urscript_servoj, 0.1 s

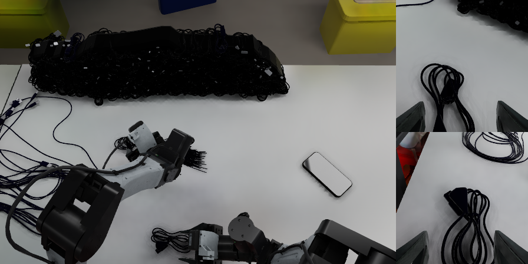R joints 54 110 27 58 -28 -22, 174 59 39, 9 92 -38, 99 -4 15, 60. L joints -30 123 72 -11 -56 -59, 456 208 48, 65 59 -49, 69 -72 4, 65. Camera 25 27 850, 51 1 -86, 1 -100 0
servoj([0.9340, 1.9244, 0.4694, 1.0115, -0.4941, -0.3885]) # right
rq_move(99) # right
servoj([-0.5248, 2.1414, 1.2638, -0.1917, -0.9829, -1.0366]) # left
rq_move(86) # left

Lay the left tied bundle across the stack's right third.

servoj([0.9418, 2.0428, 0.4827, 1.1011, -0.4534, -0.3544]) # right
rq_move(100) # right
servoj([-0.5100, 2.2257, 1.2429, -0.1184, -0.9619, -0.9927]) # left
rq_move(84) # left
